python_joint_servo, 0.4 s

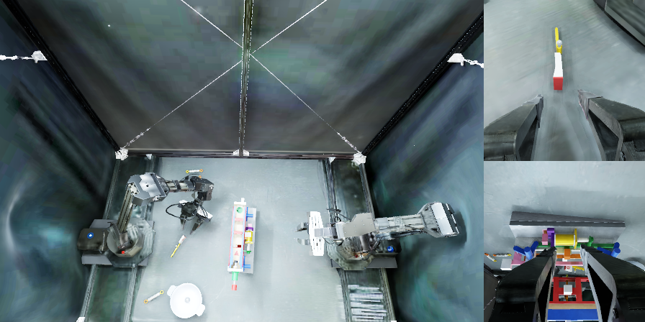R joints 4 -39 49 170 -52 8, 6 -210 175, 10 46 -88, -99 1 -11, 22. L joints 33 30 20 -25 94 160, 51 228 30, -76 41 -51, 47 88 1, 34. Camera -219 19 1244, 45 -2 -89, 1 -100 2
right.servo_j([0.072, -0.682, 0.863, 2.968, -0.912, 0.144])
right.gripper.move(0.022)
left.servo_j([0.581, 0.529, 0.356, -0.428, 1.649, 2.796])
left.gripper.move(0.034)

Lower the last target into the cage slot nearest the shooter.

right.servo_j([0.076, -0.662, 0.861, 2.973, -0.915, 0.147])
left.servo_j([0.555, 0.494, 0.426, -0.439, 1.589, 2.808])
left.gripper.move(0.033)
